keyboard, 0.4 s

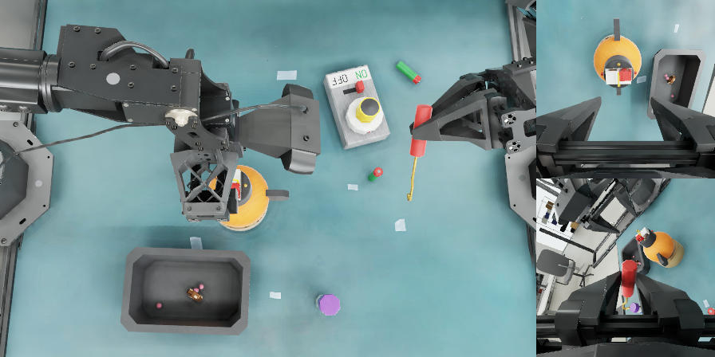R 190 510 169, -94 27 -20, 10 78 61, 15. L -50 570 122, 7 99 -13, 0 -13 -99, 61. Camera 781, 2 98 20, 100 -2 0

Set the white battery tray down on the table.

R> s1 x15 L> d11 f13 w1 i3 e1 j11
